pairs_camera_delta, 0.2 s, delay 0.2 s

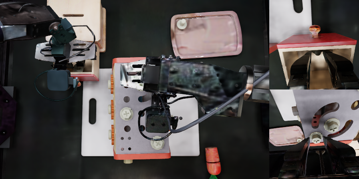R 49 -44 528, 1 -11 99, -100 -1 1, 30. L -171 -71 660, 2 33 94, -100 1 1, 22. Camera 698, -1 -12 -99

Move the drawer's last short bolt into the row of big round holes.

R: position x=+0 y=+0 z=+0 grip=-30 | L: position x=+0 y=+3 z=+7 rotation rx=-0.1 ry=-0.1 rz=+0.2 grip=-1
